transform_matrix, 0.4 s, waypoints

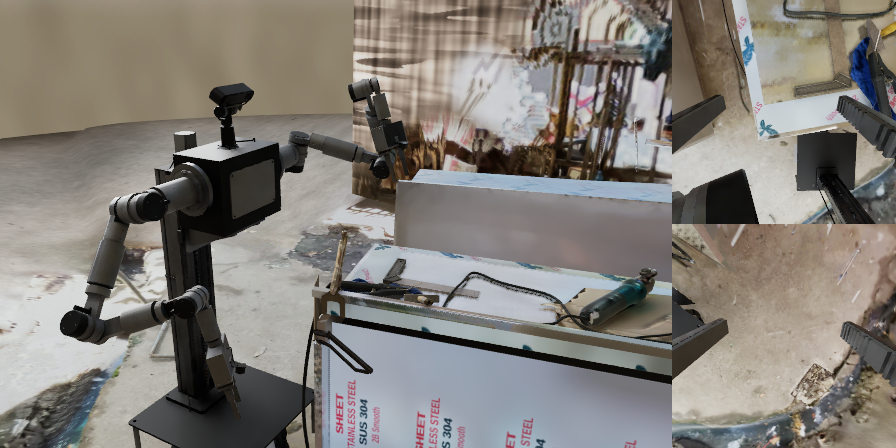R 405 -402 -145, 33 1 -95, 62 -76 21, 92. L 486 391 295, 34 -3 -94, 0 -100 3, 92. Base. Camera 1266 -1373 819, -47 81 -34, 86 50 0
right matrix: 0.714 0.619 0.327 0.405 0.654 -0.757 0.006 -0.402 0.251 0.209 -0.945 -0.145; gripper: 0.092
left matrix: 0.941 0.001 0.337 0.486 0.012 -0.999 -0.029 0.391 0.337 0.032 -0.941 0.295; gripper: 0.092
base: 0.000 0.000 0.000

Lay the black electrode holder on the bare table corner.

right matrix: 0.712 0.622 0.326 0.405 0.656 -0.755 0.010 -0.402 0.252 0.207 -0.945 -0.144
left matrix: 0.942 -0.004 0.337 0.486 0.005 -1.000 -0.025 0.391 0.337 0.026 -0.941 0.296
base: 0.018 -0.008 -0.020
